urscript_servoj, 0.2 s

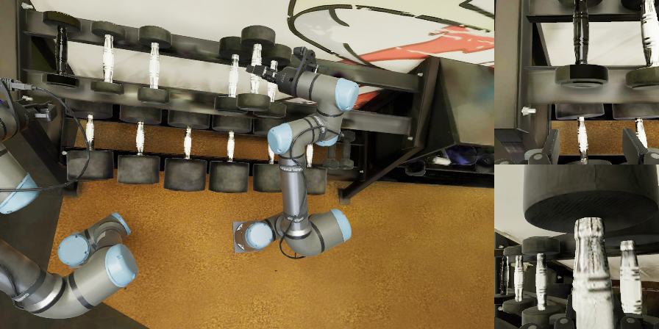R joints -72 -84 -58 -75 117 32, 498 -245 821, 57 63 -53, 20 -73 -65, 29. L joints -59 -67 -62 -106 70 28, 381 345 764, 65 -5 -76, -7 -100 0, 59. Camera -2 -9 1530, 26 -25 -93, -8 -97 24
servoj([-1.2632, -1.4699, -1.0067, -1.3108, 2.0408, 0.5616]) # right
rq_move(170) # right
servoj([-1.0384, -1.1677, -1.0877, -1.8551, 1.2177, 0.4819]) # left
rq_move(84) # left

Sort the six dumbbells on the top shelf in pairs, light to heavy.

servoj([-1.2110, -1.4671, -1.0028, -1.2789, 2.0005, 0.5970]) # right
rq_move(202) # right
rq_move(87) # left
